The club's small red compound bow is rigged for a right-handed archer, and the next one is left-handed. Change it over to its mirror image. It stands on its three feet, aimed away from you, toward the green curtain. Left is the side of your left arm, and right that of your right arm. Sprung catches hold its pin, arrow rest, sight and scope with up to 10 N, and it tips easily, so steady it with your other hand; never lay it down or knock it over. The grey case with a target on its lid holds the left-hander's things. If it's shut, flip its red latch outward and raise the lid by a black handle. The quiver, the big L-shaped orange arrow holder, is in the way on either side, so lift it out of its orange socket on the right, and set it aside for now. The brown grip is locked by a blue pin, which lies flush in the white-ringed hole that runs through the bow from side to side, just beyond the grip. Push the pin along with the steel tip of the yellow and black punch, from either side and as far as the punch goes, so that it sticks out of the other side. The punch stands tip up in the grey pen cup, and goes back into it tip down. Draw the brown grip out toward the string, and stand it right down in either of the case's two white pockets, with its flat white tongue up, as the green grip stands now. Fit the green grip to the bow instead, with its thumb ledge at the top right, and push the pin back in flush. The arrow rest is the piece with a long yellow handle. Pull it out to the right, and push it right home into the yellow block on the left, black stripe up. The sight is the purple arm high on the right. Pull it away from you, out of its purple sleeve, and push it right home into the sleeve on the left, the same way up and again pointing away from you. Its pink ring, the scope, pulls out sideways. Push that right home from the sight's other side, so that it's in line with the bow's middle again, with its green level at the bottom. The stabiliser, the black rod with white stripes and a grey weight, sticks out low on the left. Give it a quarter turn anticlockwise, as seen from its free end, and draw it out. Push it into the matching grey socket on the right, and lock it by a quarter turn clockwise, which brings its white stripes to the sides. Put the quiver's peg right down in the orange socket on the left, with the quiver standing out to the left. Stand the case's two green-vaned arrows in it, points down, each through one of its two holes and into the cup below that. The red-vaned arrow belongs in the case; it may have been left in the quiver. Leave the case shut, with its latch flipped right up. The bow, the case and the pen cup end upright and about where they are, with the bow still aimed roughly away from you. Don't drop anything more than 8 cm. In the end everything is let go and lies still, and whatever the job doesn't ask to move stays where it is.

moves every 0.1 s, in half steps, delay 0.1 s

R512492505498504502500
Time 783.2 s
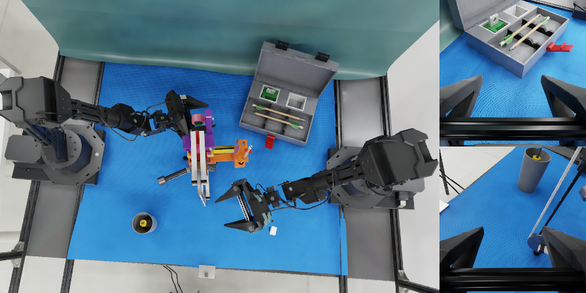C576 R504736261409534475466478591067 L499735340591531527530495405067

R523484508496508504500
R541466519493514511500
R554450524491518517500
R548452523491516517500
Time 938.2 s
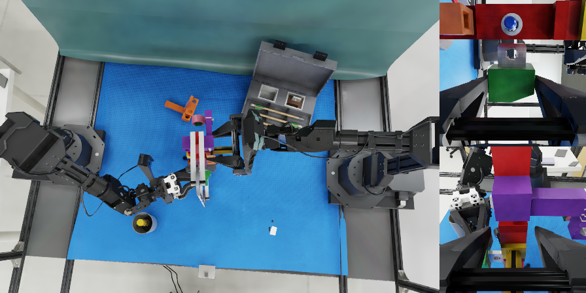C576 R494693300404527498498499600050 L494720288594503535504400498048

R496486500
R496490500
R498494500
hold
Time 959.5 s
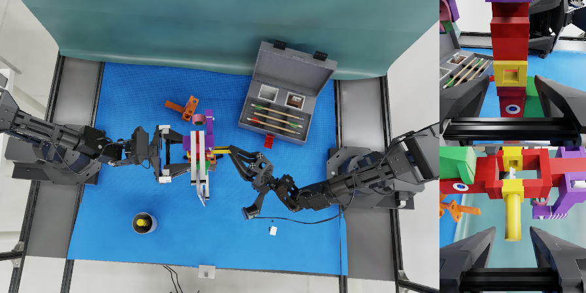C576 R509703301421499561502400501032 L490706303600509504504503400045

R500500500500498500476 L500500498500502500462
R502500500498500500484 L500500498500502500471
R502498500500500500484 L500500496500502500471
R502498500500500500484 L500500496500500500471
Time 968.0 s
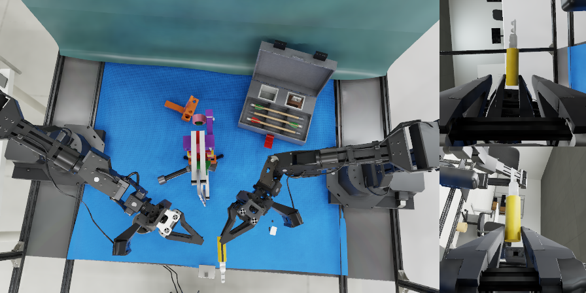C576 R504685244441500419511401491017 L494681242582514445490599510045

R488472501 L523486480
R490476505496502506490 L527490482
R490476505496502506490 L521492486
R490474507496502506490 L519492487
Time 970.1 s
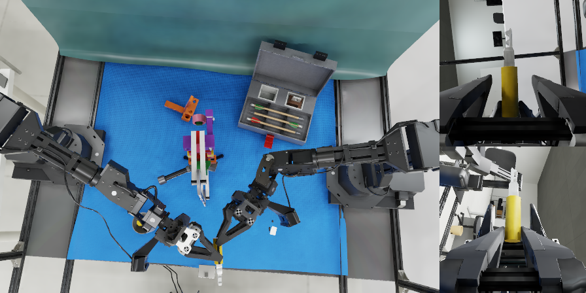C576 R502681244442499418513401492017 L504680235582514444492599513045

hold
L500498502496498500500
L502494502
L500496500496500500460
L500496500498500500460
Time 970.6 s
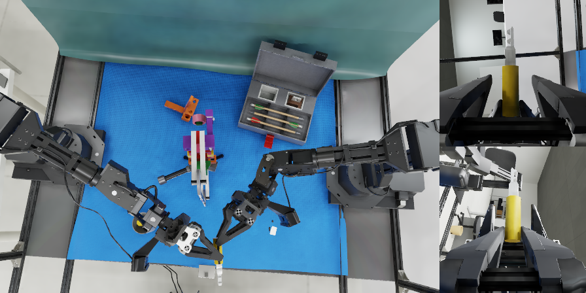C576 R502681244442499418513401492017 L504680235582513444491599511038

L500498500498500500469
L500498500500500500484
L500498500500500500484
L500498500500500500484
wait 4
R500500500498500500522
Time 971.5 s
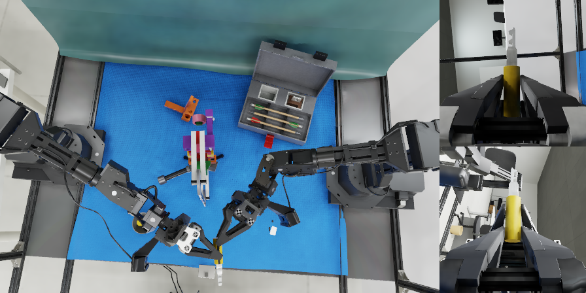C576 R502681244442499418513401492017 L504680235582513444491599510017

R500500500500500500522
R500502500500500500518
hold
hold
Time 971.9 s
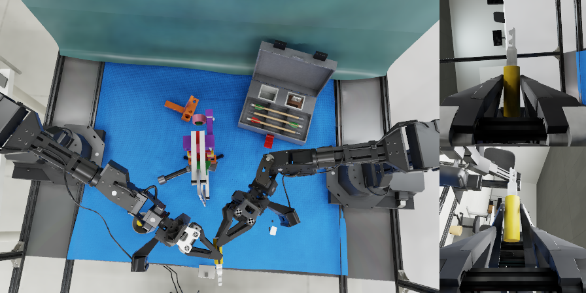C576 R502680244442498418513401493038 L504680235582513444491599510017

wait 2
R511502515
R522502530
R530502554494504494500
R531506570485508491500
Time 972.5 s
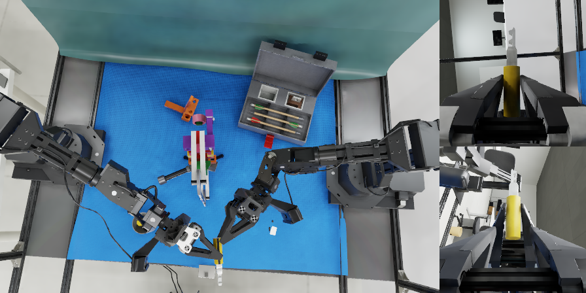C576 R505681246443498418513401493038 L504680235582513444491599510017

R519514565475512484500 L491506511498498498490
R508518556468516480500 L481510519496494494490
R501518542466516480500 L463518541491488491490
R499516538466516480500 L448520554487482489490
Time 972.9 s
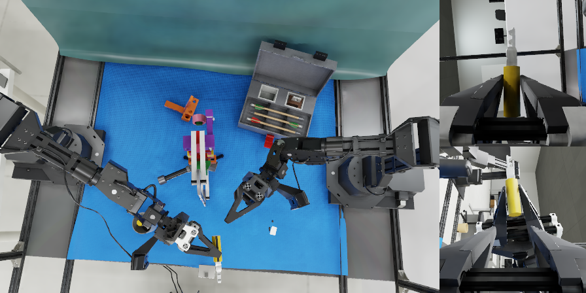C576 R508683256437492423505400506038 L503681237583511446493599510017

R498514532473514484500 L451516550487484491490
R496516534473514482514 L452520552487478491490
R497518538470516480514 L448526558489472489490
R498514532477512484508 L457522545493476492490
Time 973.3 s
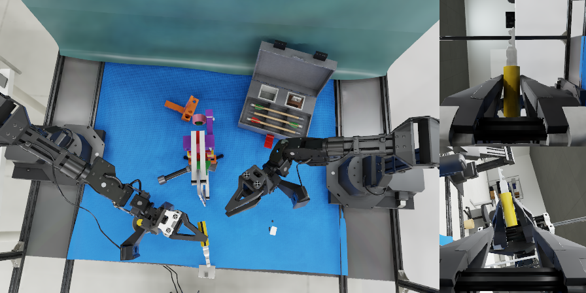C576 R508685261430486430497403522047 L495684245589502455499600502017

R498516534475514484500 L461524541496472494490
R497518540469516482500 L463528545498466496490
R497524544464518479500 L459530543500462498490
R497524546462518479500 L461528543500460500490
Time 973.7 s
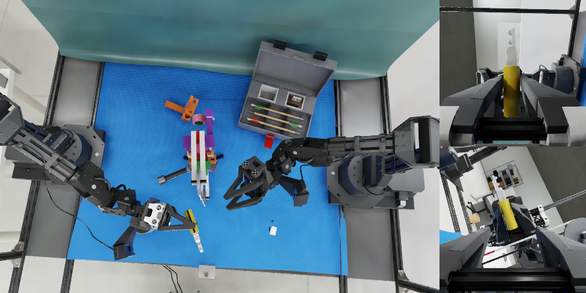C576 R508687266423483439490408538052 L489687252596497472504600500017

R497526546462518477500 L463526547502458500490
R497530546464518477500 L465528547504458502490
R498530548464518477500 L465532549506458504490
R498532548464518477500 L466536551506458506490
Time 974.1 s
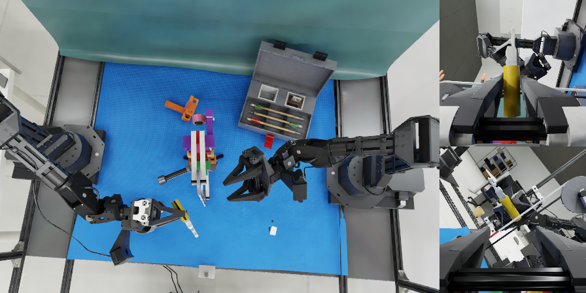C576 R508690273415481451484420558052 L484689260600495497505600499017

R498530548462518477500 L464536557506458506490
R497530546464518475500 L462536559509460507490
R497532544464518475500 L460534561509460507490
R499530546464520477500 L461532565506460506490
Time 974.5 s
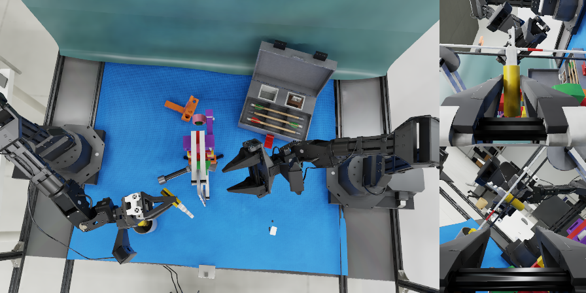C576 R507694280408483464481438576052 L478692270597498522503600499017

R499528546464520479500 L461530567506460506490
R500526548464518479500 L461528571508460505490
R501528546466518478500 L463528571509460507490
R501528544466518478500 L467528569509460507490
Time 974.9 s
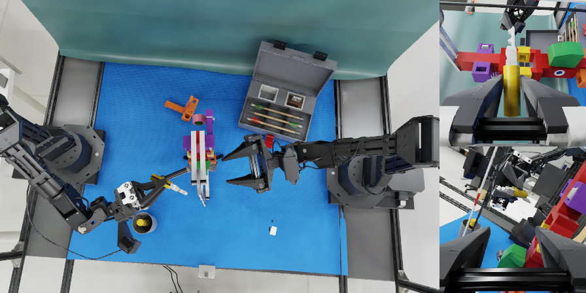C576 R507698287403489477484459590052 L472695282589500546501600498017

R502520530479512485500 L477522546508474505490
R502520528479510485500 L483518545508476505490
R500518530477512486500 L487516547508474503490
R500520530479512485500 L489516547508474503490
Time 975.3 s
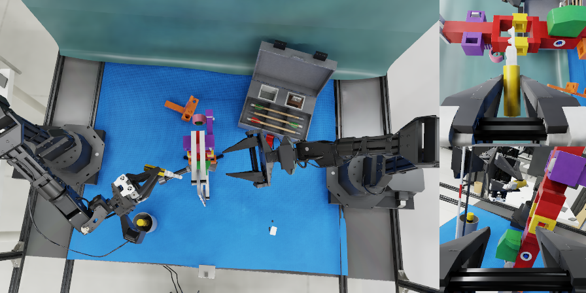C576 R507701293401495486488475596052 L468697290580502561499600499017

R502518526481510487500 L495512540506474504490
R502516524483508487500 L498510534506478502490
R502514522485508489500 L500510530506480502490
R502514522487508491500 L502510526506482502490
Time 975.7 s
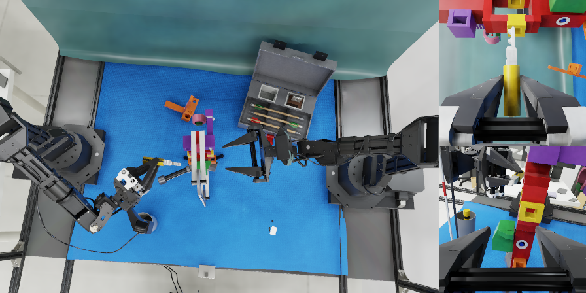C576 R507703297400501492492487599052 L466699296570502571498600500017

R501510514489506493500 L501506520504486502490
R501510516489506493500 L503506520504488502490
R501510516489506491500 L503506520506486502490
R499510518489506493500 L505508520506484502490
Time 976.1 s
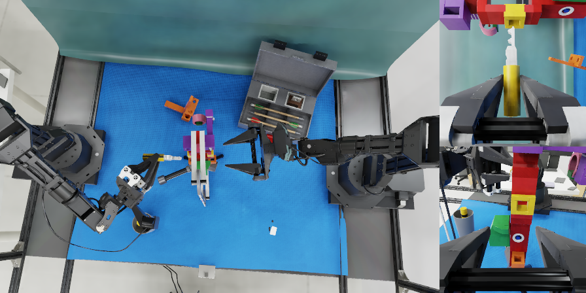C576 R507705299400506496495495600052 L466699299564502577497600500017

R499506512494504496500 L503508516506490502490
R499502508 L503504510506496502490
R498502506 L503504508
R498502504 L502504506
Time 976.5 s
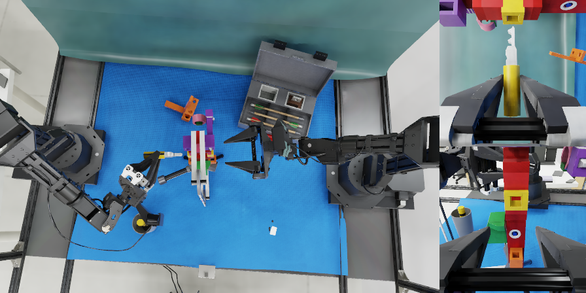C576 R507705300400508498497499600052 L466700301560502580497600500017

R498502504 L502504506
R498502504 L502504506
R498502504 L502502506
L500504504
L500502504
hold
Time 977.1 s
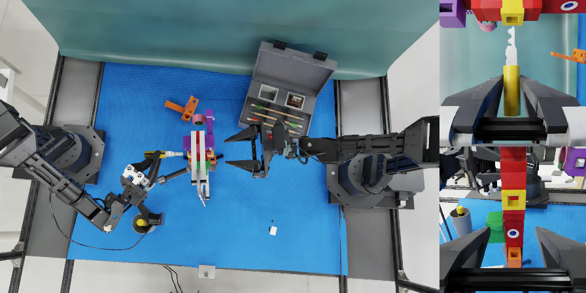C576 R507705301400508498498499600052 L467700301559500580497600502017

hold
hold
hold
hold
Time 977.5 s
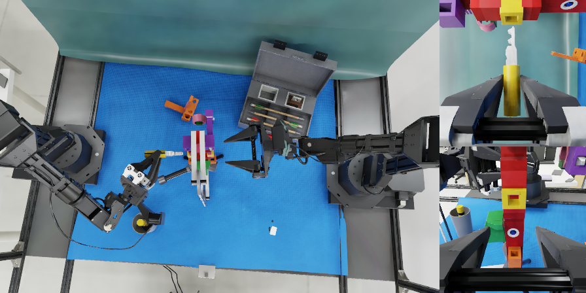C576 R507706301400508498498499600052 L467700301560500580497600503017

hold
R484498499 L502500502
R468498498 L506500504502498502490
R458500497 L508500503
R459502493 L506500504
R463500491 L506498502
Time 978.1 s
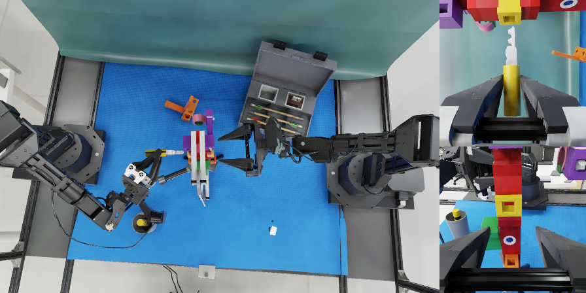C576 R502706302400508499499500600052 L467701302559499581496600504017

R469498488 L506496500
R477498492 L506498498502500500490
R481500489 L506498498
R481498489 L506498498
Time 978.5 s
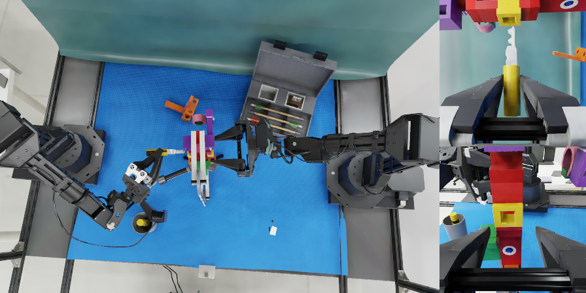C576 R497706302400508499499500600052 L468701303559499581495600505017

R481500491 L504496500
R483498491 L504494500
R483498491 L506496500
R489498491 L504496498
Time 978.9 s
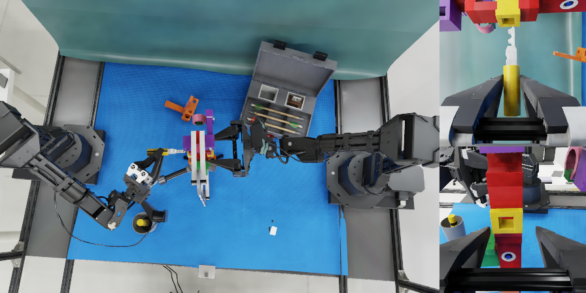C576 R494706302400508499499500600052 L468701303559498581495600505017

R493496490 L504498498
R497496490 L504496496
R497496490 L504496496
R499496490 L504496496
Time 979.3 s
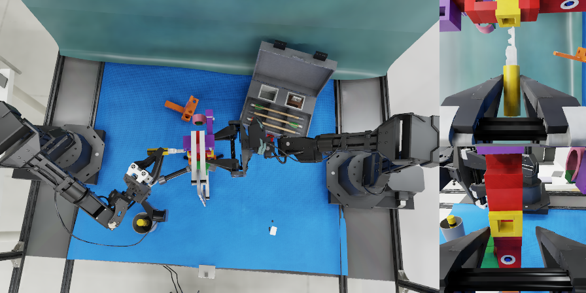C576 R493706302400508499499500600052 L468701303559498581495600505017

R499496490
R499496492
R500496496
R500496498
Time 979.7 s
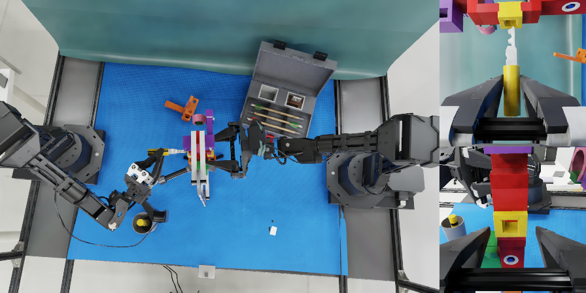C576 R493707301400508498498500600052 L469700303559499581496600505017

R500496500
R500496500
R500496500
hold
R500496500
hold
R502498500498500500460
R502498500498500500460
R502498500500500500462
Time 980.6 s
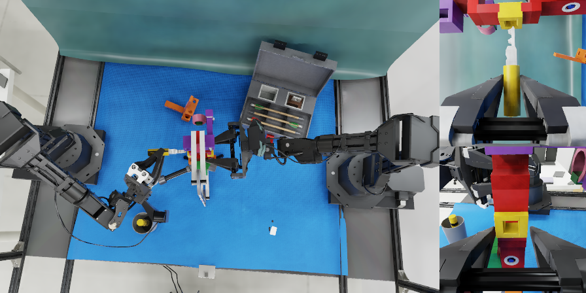C576 R493706301400508498498499600034 L469700303559499581496600505017

R500498500500500500471
R502498500500500500471
R502500500500500500471
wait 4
L502500502
L504500500502502500490
L510500501
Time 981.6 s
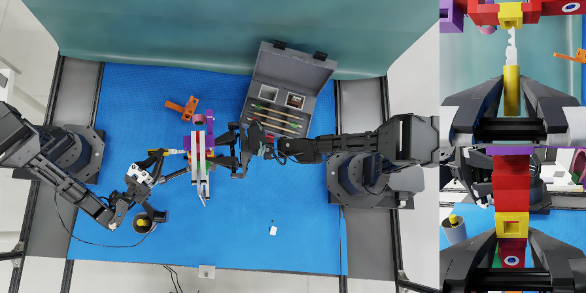C576 R493706301400508498498499600030 L469700302559498581496600505017

L514500503
L512500503
L514500503
L516502503
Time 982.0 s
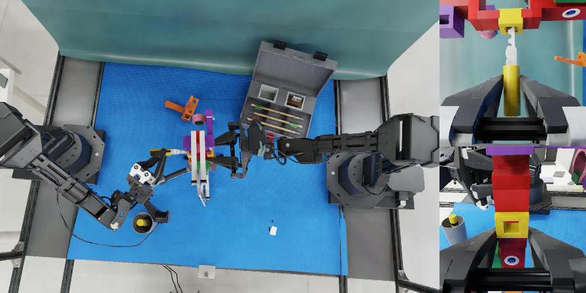C576 R493706301400508498498499600030 L471700302559498580496600506017

L514500503
L514500503
L516500503
L514500503
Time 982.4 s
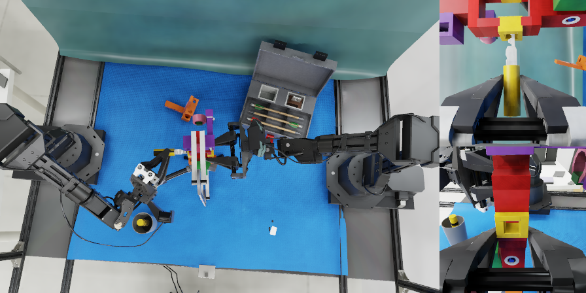C576 R493706301400508498498499600030 L473700302560498580496600506017

L512500503
L512498503
L512498503
L512498503
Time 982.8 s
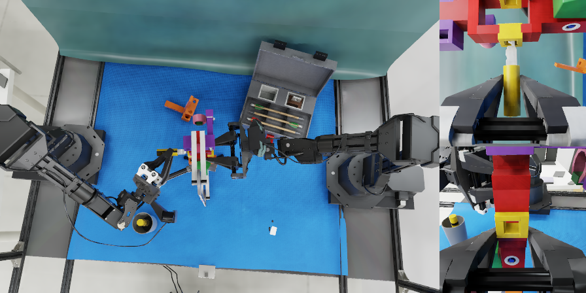C576 R493706301400508498498499600030 L475700302560498580496600506017

L512500503
L512500503
L514500503
L518500503
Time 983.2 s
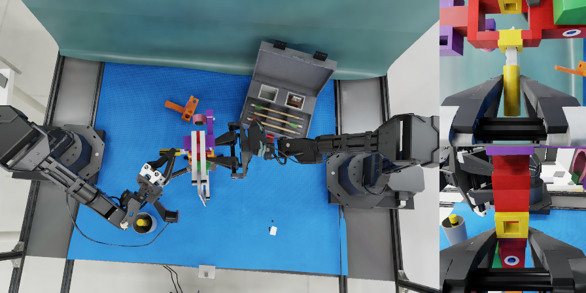C576 R493706301400508498498499600030 L477700302559498580496600506017

L518500505
L520500503
L514500503
L516498503
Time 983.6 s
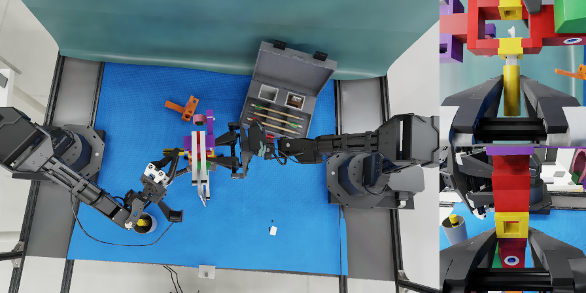C576 R493706301400508498498499600030 L479700303559498581496600506017

L518500503
L520500503
L520500503
L514500503
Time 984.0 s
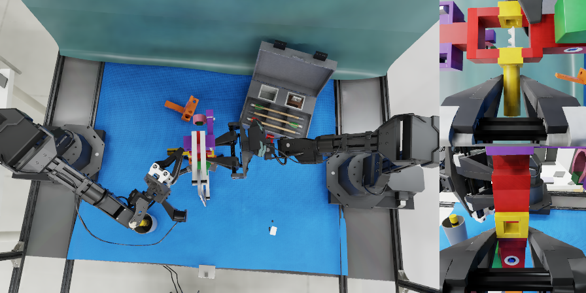C576 R493706301400508498498499600030 L481700303559498581496600506017

L512498503
L510498501
L510500503
R496498500 L510498503
R496498500 L510498503
R496498500 L510498501
L510498503
L510498503
L504500502
L500500500500500500490
R496498500 L500500500500500500522
L500500500500500500522
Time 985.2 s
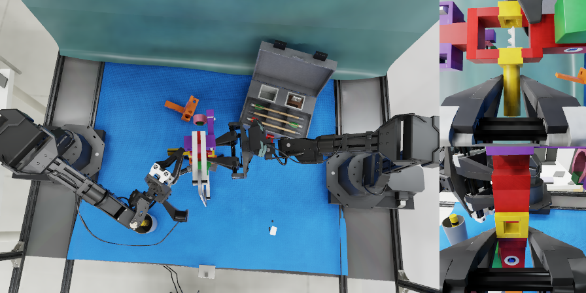C576 R493706301400508498498499600030 L482700303559498581496600506018

L500500500500500500517
hold
hold
hold
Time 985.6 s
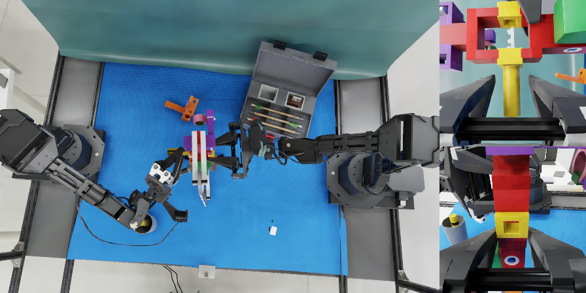C576 R493706301400509498498499600030 L482700303559498581495600506037

hold
L489500485
L478500470
L468508446492500497500
L463512431481502493500
L472522440469500488500
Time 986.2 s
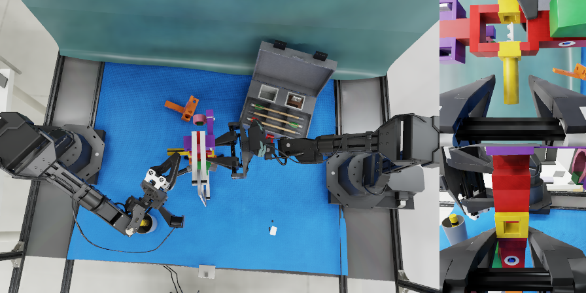C576 R493706301400509498498499600030 L478701298558499581496600504037

L483528459461498487500
L490536477457496485500
L493538486457494485500
L493538490455496483500
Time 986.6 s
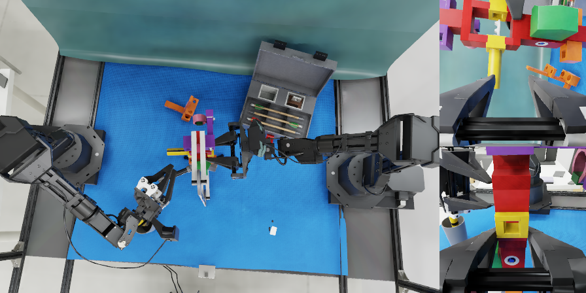C576 R493706301400509498498499600030 L475706292557512581505598482037

L493538492455496483500
L494536494455496483500
L492534499455496483500
L490532499457496481500
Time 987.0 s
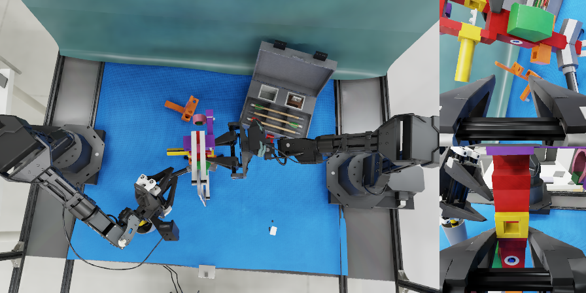C576 R493706301400509498498499600030 L474714290557528577515589457037

L490534501457496481500
L488538501455496483500
L486542503455496483500
L482548503455496485500
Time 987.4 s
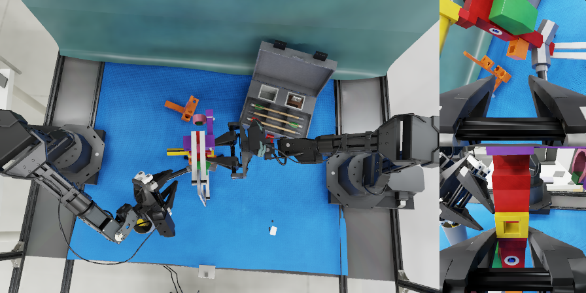C576 R493706301400509498498499600030 L473721290560541569525573436037

L480548503457496487500
L484532505471498492500
L486528507475498494500
L486528507477496494500
